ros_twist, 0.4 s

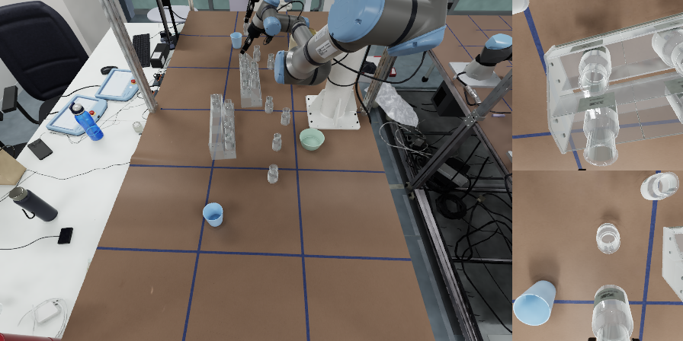R 472 -501 259, 34 -1 -94, 2 100 -1, 37. L 483 -302 186, 49 -10 -86, 19 98 -1, 48. Camera 367 1110 1000, 2 -58 -82, -100 -3 -1

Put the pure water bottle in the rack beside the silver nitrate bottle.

right_twist: {linear: {x: -0.003, y: 0.305, z: 0.025}, angular: {x: 0.00, y: 0.00, z: 0.09}}
right_gripper: {position: 0.000}
left_twist: {linear: {x: 0.017, y: 0.312, z: -0.030}, angular: {x: 0.01, y: 0.02, z: 0.18}}
left_gripper: {position: 0.049}
